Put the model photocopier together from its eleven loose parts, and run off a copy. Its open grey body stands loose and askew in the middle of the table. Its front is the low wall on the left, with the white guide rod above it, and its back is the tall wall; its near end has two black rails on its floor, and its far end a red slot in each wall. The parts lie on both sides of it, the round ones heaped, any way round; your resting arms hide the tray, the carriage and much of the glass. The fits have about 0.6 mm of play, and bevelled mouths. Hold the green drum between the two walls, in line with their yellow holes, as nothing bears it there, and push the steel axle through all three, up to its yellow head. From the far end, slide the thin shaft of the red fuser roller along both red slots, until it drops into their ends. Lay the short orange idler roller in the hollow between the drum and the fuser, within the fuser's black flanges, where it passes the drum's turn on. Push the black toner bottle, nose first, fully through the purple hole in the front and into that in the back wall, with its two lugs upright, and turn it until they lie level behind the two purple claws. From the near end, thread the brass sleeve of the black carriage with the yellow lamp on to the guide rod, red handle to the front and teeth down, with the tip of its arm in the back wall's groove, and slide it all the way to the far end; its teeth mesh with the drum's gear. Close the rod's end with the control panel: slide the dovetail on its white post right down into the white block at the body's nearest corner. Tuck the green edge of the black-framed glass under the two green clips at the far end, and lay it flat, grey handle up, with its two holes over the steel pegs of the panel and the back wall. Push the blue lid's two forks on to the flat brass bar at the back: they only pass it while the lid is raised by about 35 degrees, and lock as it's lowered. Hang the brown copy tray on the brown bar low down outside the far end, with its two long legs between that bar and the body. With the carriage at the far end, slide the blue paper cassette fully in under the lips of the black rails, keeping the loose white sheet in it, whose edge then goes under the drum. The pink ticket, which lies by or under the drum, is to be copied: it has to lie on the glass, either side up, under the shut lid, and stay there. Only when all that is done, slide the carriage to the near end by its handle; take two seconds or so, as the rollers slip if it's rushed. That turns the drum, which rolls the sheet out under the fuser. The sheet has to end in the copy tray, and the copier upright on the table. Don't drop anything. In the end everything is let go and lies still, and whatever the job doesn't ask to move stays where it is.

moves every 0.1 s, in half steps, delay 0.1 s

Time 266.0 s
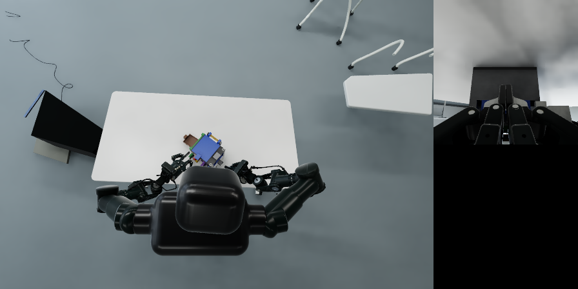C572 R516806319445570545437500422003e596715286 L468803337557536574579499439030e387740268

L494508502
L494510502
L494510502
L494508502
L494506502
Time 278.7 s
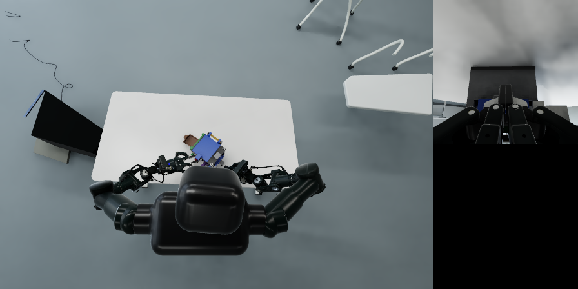C572 R516806319445570545437500422003e596715286 L476792328590526536538500407029e384735272

hold
hold
L489498487
L479498470
L475508464490498497500
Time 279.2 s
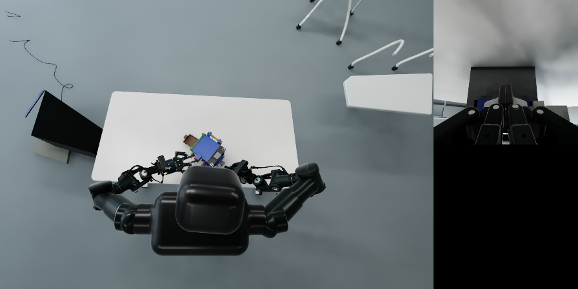C572 R516806319445570545437500422003e596715286 L474791327589525538539501408029e384734271

L479516466479494494500
L486518479473492490500
L493522487467490489500
L495522492467488489500
L499520490467488487500
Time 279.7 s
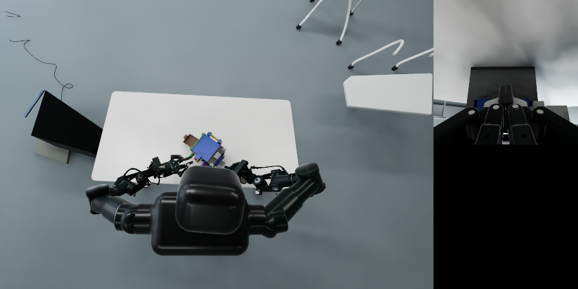C572 R516806319445570545437500422003e596715286 L469794326587526542548479415029e382734267

L497520492467488487500
L497520492467488487500
L497518492467488487500
L499518492467490487500
L503510490481496492500
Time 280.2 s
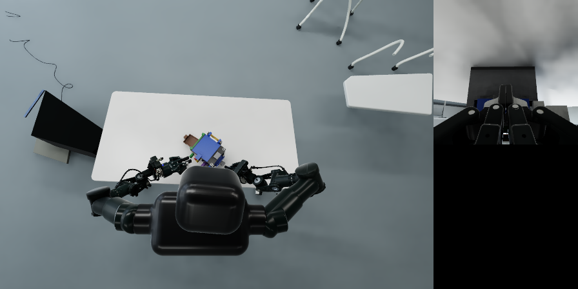C572 R516806319445570545437500422003e596715286 L466798328583529547555450433029e382736265

L503510490483496493500
L503512492477492490500
L503510490479494492500
L503510490479494492500
L501512492477492490500
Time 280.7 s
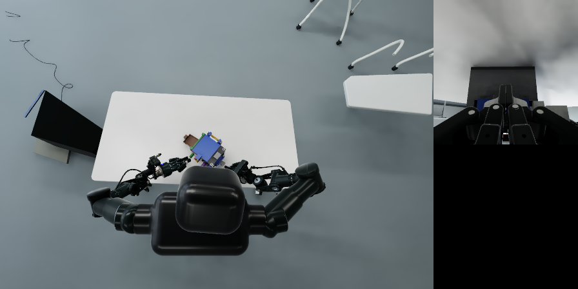C572 R516806319445570545437500422003e596715286 L465800329581531549556436448029e383736265

L501512492479494490500
L505506490488498495500
L507502487
L507500487
L507502487
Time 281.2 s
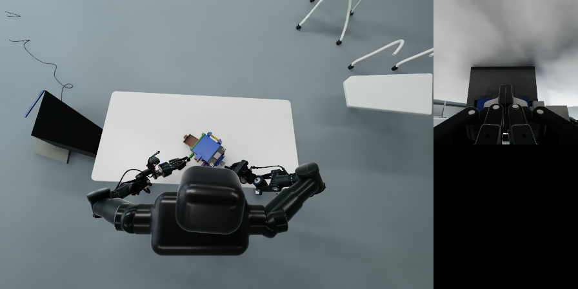C572 R516806319445570545437500422003e596715286 L464802330580533550556429458029e383737264

L507502487
L507500487
L505500490
L503502492
L502502496
hold
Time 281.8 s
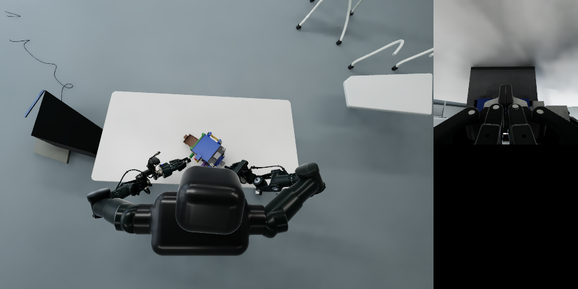C572 R516806319445570545437500422003e596715286 L465802329581533549555428458029e383737264

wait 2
L507500507
L513500515
L511498513
L509498513502500498500
L509500515
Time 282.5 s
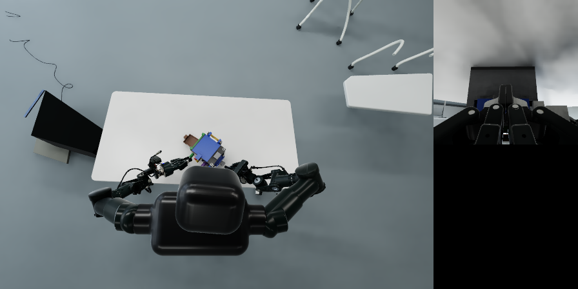C572 R516806319445570545437500422003e596715286 L466802330581533549555428458029e384738265

L511498515
L511496515
L509496515
L509496517
L507498513
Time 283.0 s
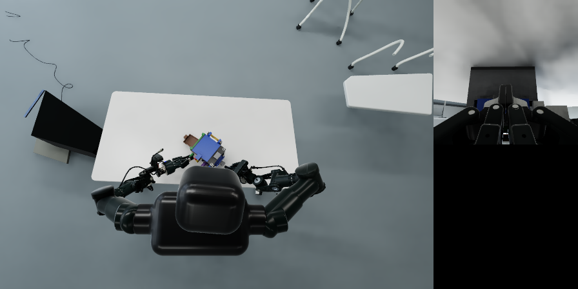C572 R516806319445570545437500422003e596715286 L469802333581533548555428458029e386739267

L505498510
L502498506
L500498504
L500498504
L500498504
L500498504
hold
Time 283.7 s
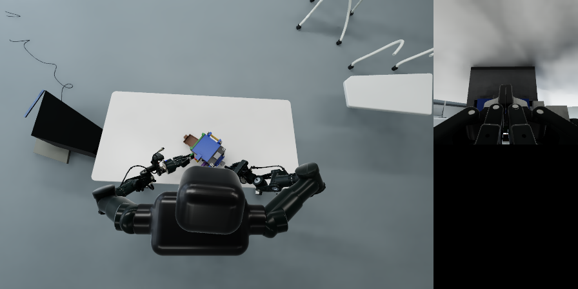C572 R516806319445570545437500422003e596715286 L469802334581533549555428458029e387739268

hold
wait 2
L500498500500502500484
L500498500500502500484
L500500500502500500491
L500500500502500500495
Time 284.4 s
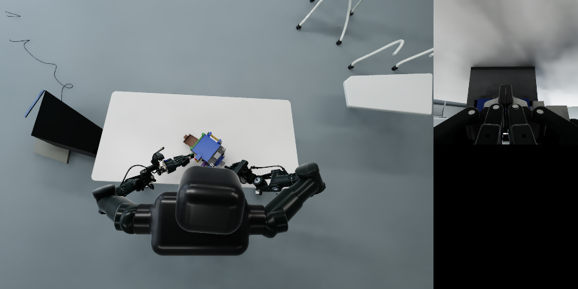C572 R516806319445570545437500422003e596715286 L470802334581532548554428457018e387739268

L500500500500500500495
L500500500500500500495
L500500500500500500505
hold
L500500500507500507500
L500500500511500515500
L500500500514500519500
L500500500516500519500
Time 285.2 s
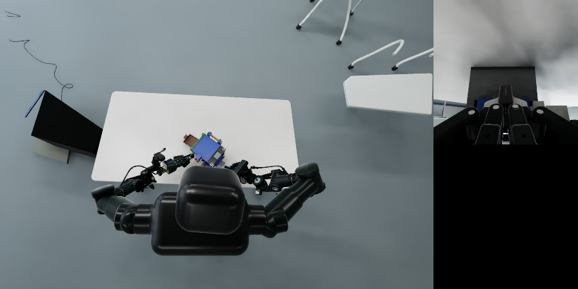C572 R516806319445570545437500422003e596715286 L470802335579535550559435453018e386738268

L498500500516500519500
L498500500514500519500
L498500500514500519500
L498500500514500519500
L498500500513500517500
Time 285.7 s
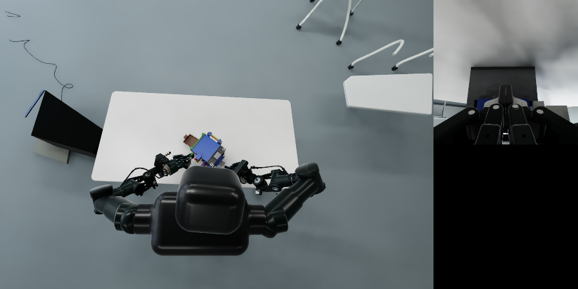C572 R516806319445570545437500422003e596715286 L469802335572542556569453446018e384737268

L500500500513500517500
L500500500516500519500
L500500500516500519500
L500500500513500517500
L500498500513500517500
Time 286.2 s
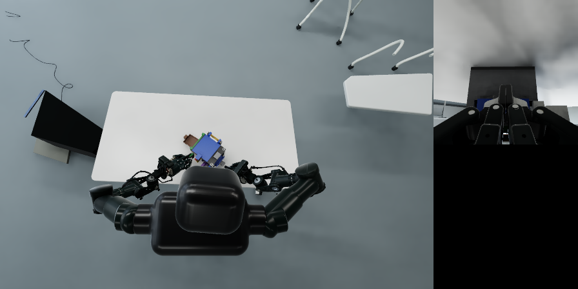C572 R516806319445570545437500422003e596715286 L469803335564545562576473440018e384736268

L500498500514500519500
L500500500514500519500
L500500500513500517500
L500500500513500517500
L500500500516500519500
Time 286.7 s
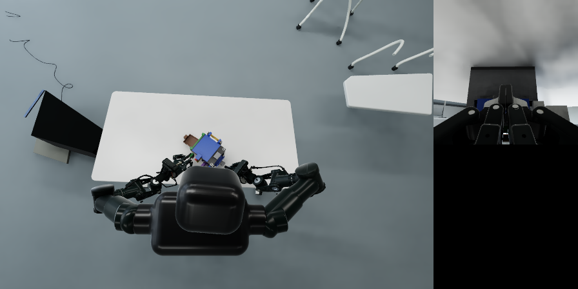C572 R516806319445570545437500422003e596715286 L469802335557547568578494438018e385737268

L500500500516500519500
L500500500507500509500e505500512
Le501496512
hold
hold
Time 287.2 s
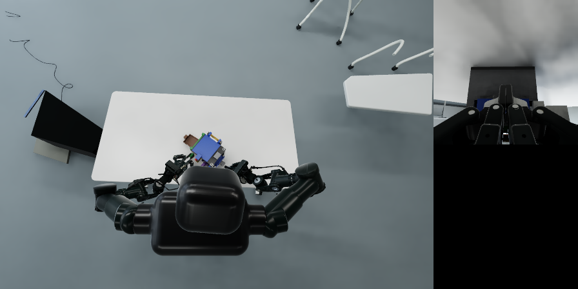C572 R516806319445570545437500422003e596715286 L469803335552547571578507438018e386737270

hold
L502500500500500500514
L500500500500500500510
L500498500500500500506
hold
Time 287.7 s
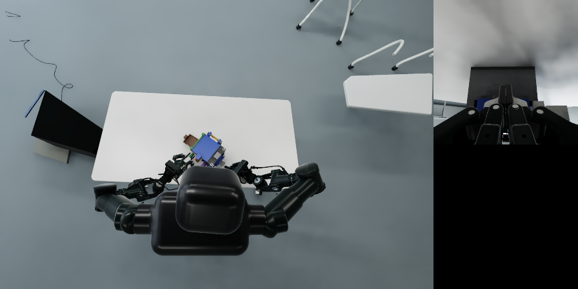C572 R516806319445570545437500422003e596715286 L469802335552547571578507438028e385737270

hold
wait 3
L489502485
L477500470
L479498462502508496500
L487492465502514494500
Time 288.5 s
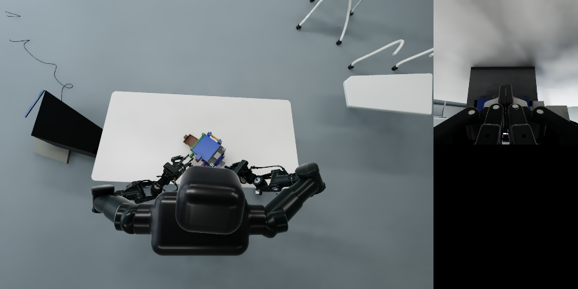C572 R516806319445570545437500422003e596715286 L467802331554546571578506437028e383736268

L498488474503522492500
L510480481505530488500
L511480489507530487500e492476527
L511480491507530487500e498482526
L515478489507532487500
